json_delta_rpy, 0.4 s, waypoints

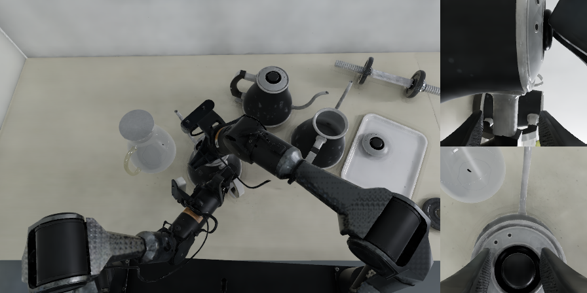R 301 57 197, 32 36 -88, 73 -68 -1, 41. L 237 9 156, 81 -53 -26, 18 -21 96, 46. Camera 4 -2 869, 40 4 -92, 3 -100 -3

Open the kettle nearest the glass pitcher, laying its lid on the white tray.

{"right": {"position": {"x": 0.4, "y": -2.0, "z": -12.1}, "rotation": {"roll": -0.9, "pitch": 1.2, "yaw": -0.5}, "grip": 0.42}, "left": {"position": {"x": 2.5, "y": -2.7, "z": -1.2}, "rotation": {"roll": -0.2, "pitch": 0.1, "yaw": -0.1}}}
